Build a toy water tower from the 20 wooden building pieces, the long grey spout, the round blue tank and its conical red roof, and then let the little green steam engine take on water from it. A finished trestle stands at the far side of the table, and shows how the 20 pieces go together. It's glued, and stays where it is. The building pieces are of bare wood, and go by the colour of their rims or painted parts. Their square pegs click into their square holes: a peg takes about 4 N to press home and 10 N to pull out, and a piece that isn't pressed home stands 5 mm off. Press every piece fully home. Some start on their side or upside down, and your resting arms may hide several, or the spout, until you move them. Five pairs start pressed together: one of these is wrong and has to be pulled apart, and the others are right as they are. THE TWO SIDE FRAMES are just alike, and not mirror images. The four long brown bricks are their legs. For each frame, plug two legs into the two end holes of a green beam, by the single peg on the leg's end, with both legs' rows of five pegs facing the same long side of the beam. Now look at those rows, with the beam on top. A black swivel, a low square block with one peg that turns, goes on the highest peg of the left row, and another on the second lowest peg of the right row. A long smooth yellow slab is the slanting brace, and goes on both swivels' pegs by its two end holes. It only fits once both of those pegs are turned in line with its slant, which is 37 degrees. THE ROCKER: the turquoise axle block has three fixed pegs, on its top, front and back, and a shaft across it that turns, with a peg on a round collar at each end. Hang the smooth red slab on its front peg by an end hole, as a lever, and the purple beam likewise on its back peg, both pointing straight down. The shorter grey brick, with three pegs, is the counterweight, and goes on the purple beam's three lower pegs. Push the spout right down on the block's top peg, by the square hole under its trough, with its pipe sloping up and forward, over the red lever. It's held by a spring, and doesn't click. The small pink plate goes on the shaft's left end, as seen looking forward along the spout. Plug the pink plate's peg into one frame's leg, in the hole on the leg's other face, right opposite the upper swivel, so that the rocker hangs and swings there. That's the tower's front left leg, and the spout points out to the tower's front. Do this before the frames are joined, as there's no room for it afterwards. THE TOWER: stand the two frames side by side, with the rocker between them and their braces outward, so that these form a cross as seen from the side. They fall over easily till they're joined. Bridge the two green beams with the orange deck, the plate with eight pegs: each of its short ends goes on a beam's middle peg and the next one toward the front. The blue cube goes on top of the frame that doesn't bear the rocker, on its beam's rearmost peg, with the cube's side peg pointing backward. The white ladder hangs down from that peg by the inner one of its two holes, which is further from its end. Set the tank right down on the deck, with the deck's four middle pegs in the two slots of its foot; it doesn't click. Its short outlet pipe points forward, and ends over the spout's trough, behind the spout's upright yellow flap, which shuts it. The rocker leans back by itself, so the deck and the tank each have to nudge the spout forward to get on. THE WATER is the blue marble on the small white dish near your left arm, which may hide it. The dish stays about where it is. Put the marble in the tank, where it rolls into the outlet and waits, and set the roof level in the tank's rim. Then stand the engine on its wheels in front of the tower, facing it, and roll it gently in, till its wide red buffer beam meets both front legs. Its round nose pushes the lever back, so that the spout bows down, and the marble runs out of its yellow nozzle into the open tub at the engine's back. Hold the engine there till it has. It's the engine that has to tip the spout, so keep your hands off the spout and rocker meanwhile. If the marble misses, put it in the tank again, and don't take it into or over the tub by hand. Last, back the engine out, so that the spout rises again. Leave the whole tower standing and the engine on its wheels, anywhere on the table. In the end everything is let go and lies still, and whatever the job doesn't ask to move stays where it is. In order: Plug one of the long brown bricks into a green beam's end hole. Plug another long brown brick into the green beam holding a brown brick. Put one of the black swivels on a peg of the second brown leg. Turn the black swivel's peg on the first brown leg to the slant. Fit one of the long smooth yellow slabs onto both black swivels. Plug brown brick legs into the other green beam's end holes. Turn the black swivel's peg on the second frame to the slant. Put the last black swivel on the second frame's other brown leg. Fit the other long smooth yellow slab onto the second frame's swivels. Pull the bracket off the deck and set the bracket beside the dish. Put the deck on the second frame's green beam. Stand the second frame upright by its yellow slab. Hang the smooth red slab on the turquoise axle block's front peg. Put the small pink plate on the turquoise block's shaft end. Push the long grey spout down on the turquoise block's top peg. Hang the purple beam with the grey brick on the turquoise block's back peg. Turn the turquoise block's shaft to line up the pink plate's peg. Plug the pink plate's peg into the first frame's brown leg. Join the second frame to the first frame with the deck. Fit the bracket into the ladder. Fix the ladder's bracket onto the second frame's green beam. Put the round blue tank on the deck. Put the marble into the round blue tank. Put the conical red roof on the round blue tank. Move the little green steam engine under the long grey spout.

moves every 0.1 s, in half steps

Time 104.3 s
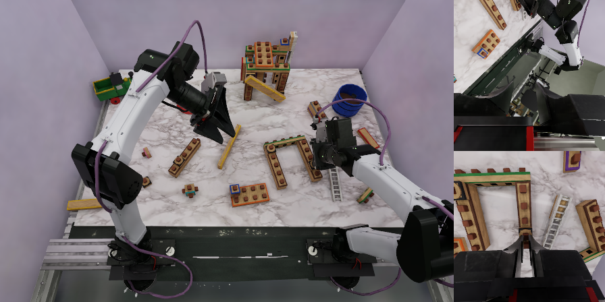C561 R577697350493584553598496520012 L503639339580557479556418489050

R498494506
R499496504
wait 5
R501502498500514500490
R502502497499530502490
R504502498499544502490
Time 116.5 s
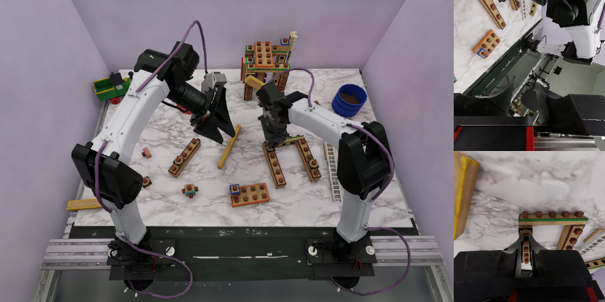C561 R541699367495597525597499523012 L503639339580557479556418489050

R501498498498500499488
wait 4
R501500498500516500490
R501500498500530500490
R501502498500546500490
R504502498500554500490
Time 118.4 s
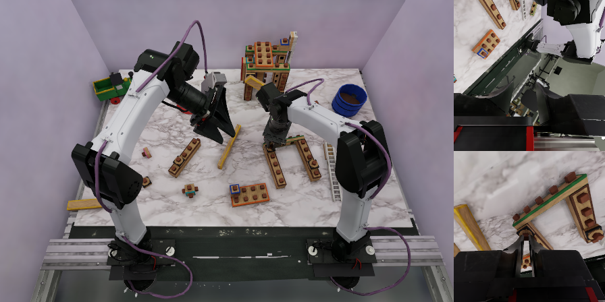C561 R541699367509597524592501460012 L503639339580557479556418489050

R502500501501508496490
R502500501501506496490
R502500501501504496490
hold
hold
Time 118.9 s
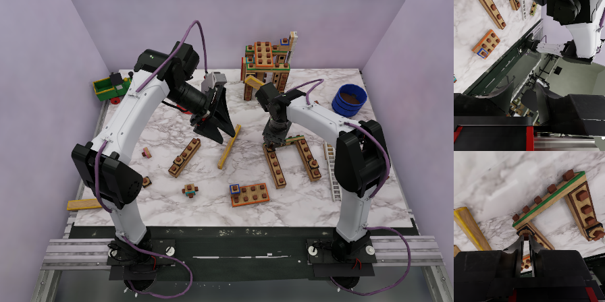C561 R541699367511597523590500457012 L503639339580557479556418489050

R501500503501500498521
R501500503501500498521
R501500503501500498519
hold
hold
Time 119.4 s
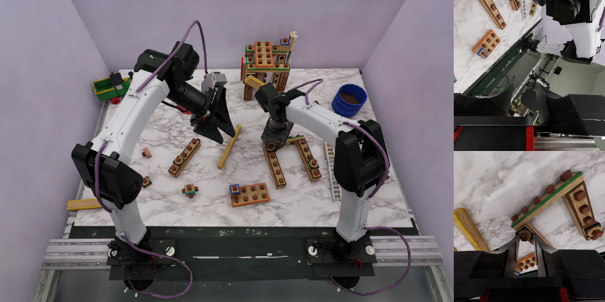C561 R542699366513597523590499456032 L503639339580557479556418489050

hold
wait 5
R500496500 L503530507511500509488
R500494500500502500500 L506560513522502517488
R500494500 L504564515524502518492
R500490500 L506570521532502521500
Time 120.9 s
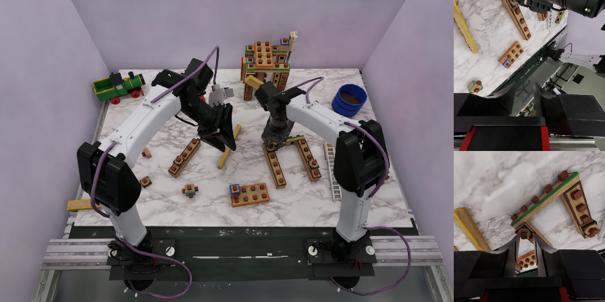C561 R542697366513597522590498456032 L504660342566574489570433474038

R499484502 L498556539543498519500
R500484500 L500556548549496520500
R498480499 L496570550554496524500
R500478500 L496572550557494526500
R500476500 L495564559561492524500
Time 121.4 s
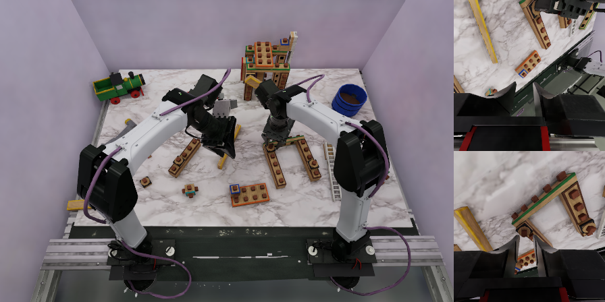C561 R542695366514597522590497456032 L504675345555584504578451462038

R498474499 L492558562562490522500
R498472499 L490548565565488522500
R499472497 L490542565566486520500
R499470497 L488534564567484518500
R499468497 L486528565567484515500
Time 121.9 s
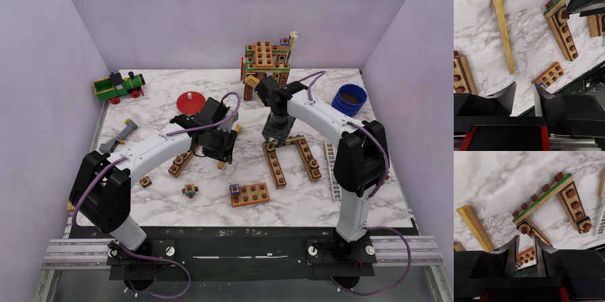C561 R542692367514597522590497456032 L501690348541586529585474455038

R499466497 L482520563568482514500
R499466497 L482512563566480513500
R501472496 L490496555555482508500
R501476496 L496488557545484504500
R501478496 L501484556537486498500
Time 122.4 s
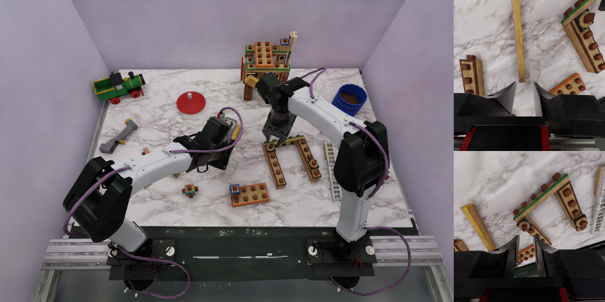C561 R542689366514597521590497456032 L498697353532580551589492456038

R499478497 L501490549532490499500
R498476499 L501498539526492501500
R498476499 L499502533522492503500
R498476499 L499506531519492503500
R498478499 L498512528517492504500
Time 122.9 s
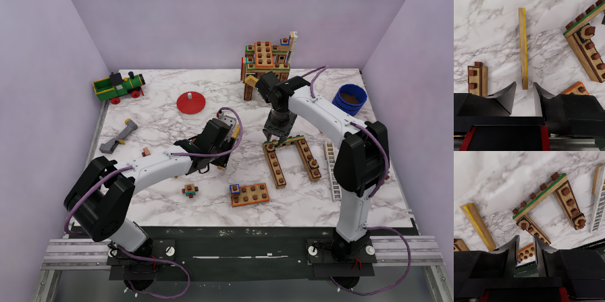C561 R542688366514597521590496456032 L498698356531575558591495458038

R498478499 L498514528517492504500
R498480499 L499508523515494503500
R497480501 L498502521513494502500
R497480501 L499496519513496502500
R497480501 L498496518511496502500
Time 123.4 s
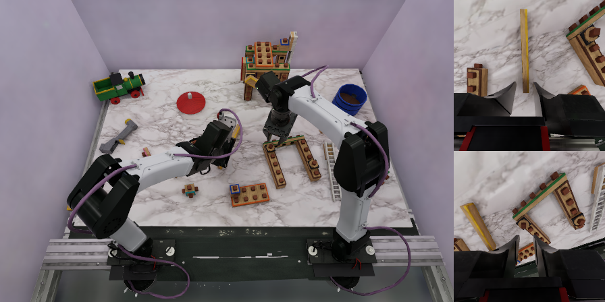C561 R542688366514597521590496456032 L498699358530574560591496459038

R497482501 L497498515511496502500
R499482502 L496498514511496502500
R499484502 L497500512508496503500
R499486502 L499498509506496502500
R500492500 L501498506
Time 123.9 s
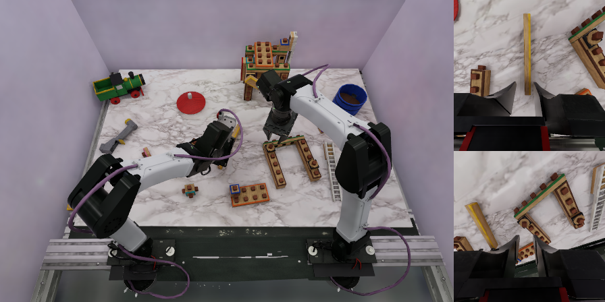C561 R542686366513596523590498456032 L498699359528572563592499460038

hold
hold
R500504500
R500504500
R500504500
hold
R500504500
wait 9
L509514508
L516526516
L516526516
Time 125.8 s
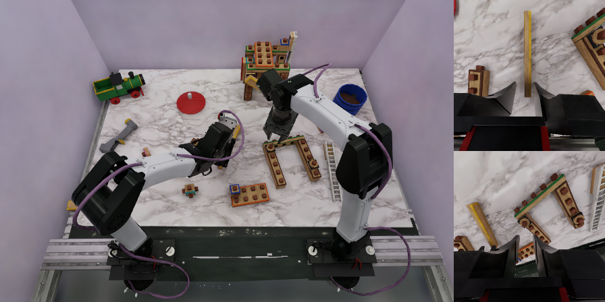C561 R542685366513596523590499456032 L498703360526573563592501460038

L521518523502498497500
L523502530506498492500
L526498534507498490500
L524494533507498490500
L524488535508498491500
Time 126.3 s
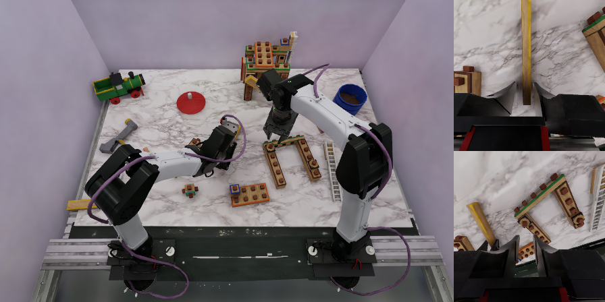C561 R542685366513596523590499456032 L498709360525576561592501460038

L526482537509498489500
L525484538509498489500
L522488536508498491500
L519492532507500493500
L516492527506500494500
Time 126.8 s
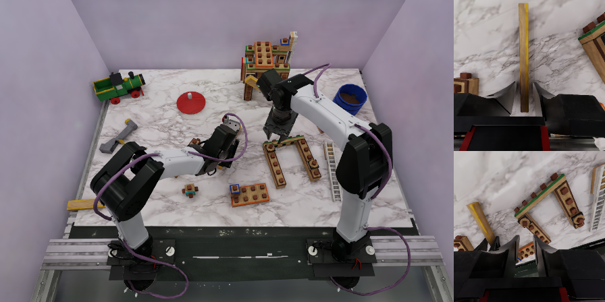C561 R542685366513596523590499456032 L501710363527573563592500461038

L512492522503500495500
L507492519
L506494516
L505492518
L505492518
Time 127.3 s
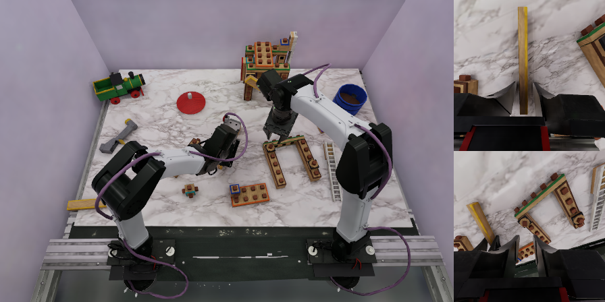C561 R542685366513596523590499456032 L502710364527573563592500460038

L503492517
L501494513
L500494507
L501494506
L502494504
L502494504
L501494503
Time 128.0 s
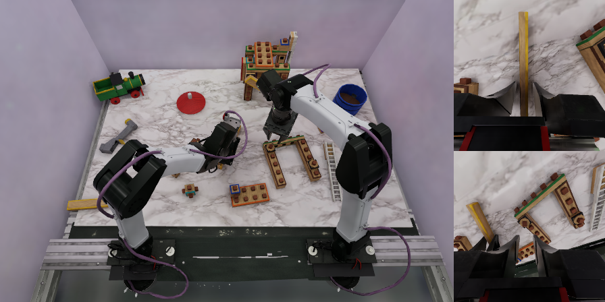C561 R542685366513596523590498456032 L502709365528573563592499461038

L502496501
hold
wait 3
L500498500503500499462
L500496500503500499462
L500498500503500499477
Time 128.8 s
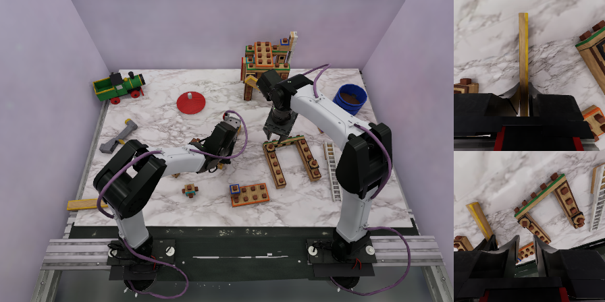C561 R542685366513596523590498456032 L502709365528572563592498461016

L500498500502500501486
L500498500502500501486
L498498499500500500486
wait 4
R495472489505500511539 L503478499
R490442479509502523539 L506458499
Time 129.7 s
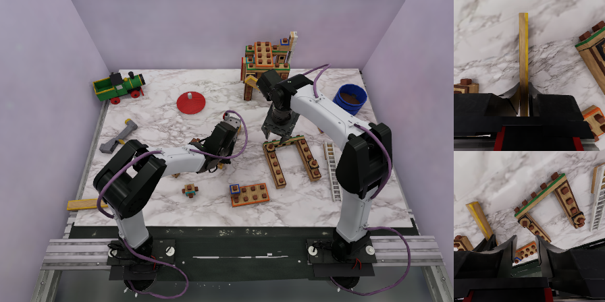C561 R542685366512597522590499456056 L502709365528572563592499461016

R484416466514500533528 L516432491500502493490
R481390456519498539500 L528410487502502487490
R481380453524498543500 L541396474502502475490
R479388452522496543500 L555396460498504467490
R480402446520494542500 L566396441493506460490
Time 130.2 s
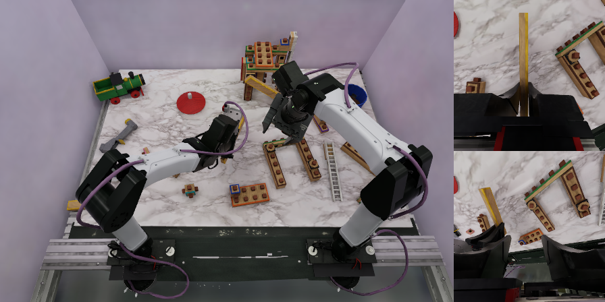C561 R539667358491594533588523459071 L506693364536566566591491460016

R480410443518492541500 L573394431490508453490
R482412440518492541500 L573388423488510449490
R482408440520490542500 L571386418487512448490
R484408437522490543500 L564386411484512448490
R485412435522488543500 L559388407482514447490
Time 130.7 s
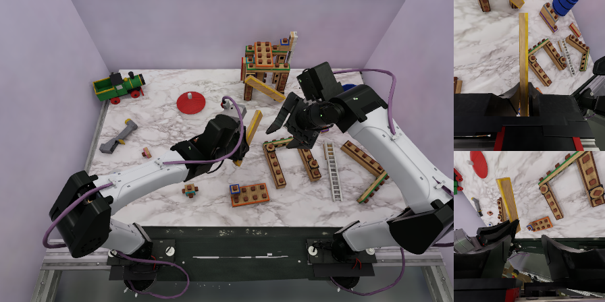C561 R538652346469586541582546467071 L518672351557553563582465455016

R486424438519488539500 L550400411481514453490
R484434444517486535500 L540412418482514459490
R483446453515488532500 L531430427482514466490
R483462467511490524500 L523454443482512476490
R481474478511492519500 L520462448484512480490
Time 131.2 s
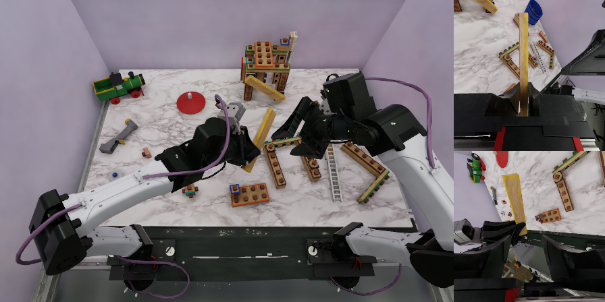C561 R538642336453576545575561475071 L523656340571541557569446452016

R478484486511494517500 L517468453485510483490
R477490487509494516500 L517468453487510484490
R478486490509494516500 L514468457488510485490
R478482493510494514500 L511474462489510488490
R480482494510494514500 L510480466489510491490
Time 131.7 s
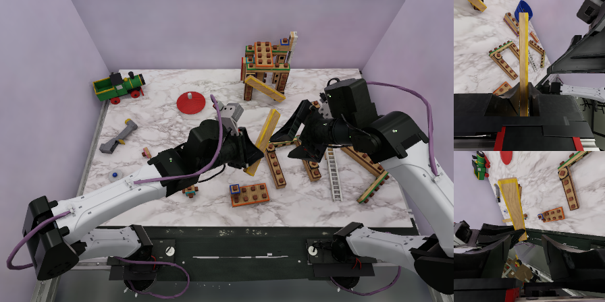C561 R536642334449573546573565477071 L524650335576536554563439452016

R481484492511494512500 L511484469489510491490
R483484493509496511500 L511486469491510492490
R484484492509496511500 L511484469491510492490
R484484494509496511500 L511486469491508492490
R488486497509496511500 L510490473492508494490
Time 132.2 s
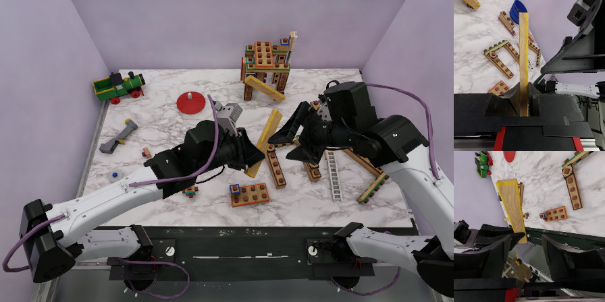C561 R535641333447572546572566479071 L525648332578534552560436452016

R489486498508496510500 L510496478492506497490
R488486499508496510500 L509500482492506497490
R488486499506496509500 L508500484494506498490
R488488499507498507500 L508500484494506498490
R491488499507498507500 L508500484494506498490
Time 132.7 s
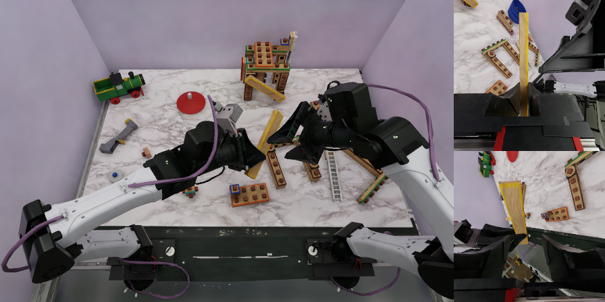C561 R534641333445570547570568480071 L525647331579534551559435452016

R494492498506498506500 L507500486494506498490
R497494501 L504500491496504499490
L503498495
hold
L502496501
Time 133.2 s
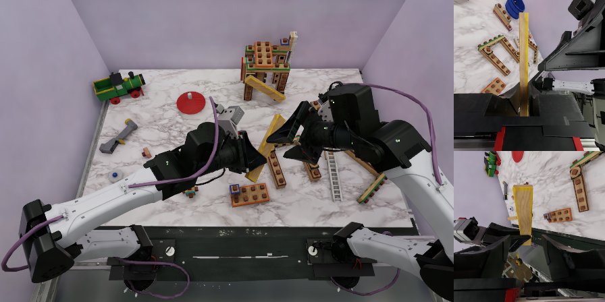C561 R533639333443567548568571483071 L526648329580535548557433453016

L502494504
L502494504
R502504501 L502496504
hold
L501504503
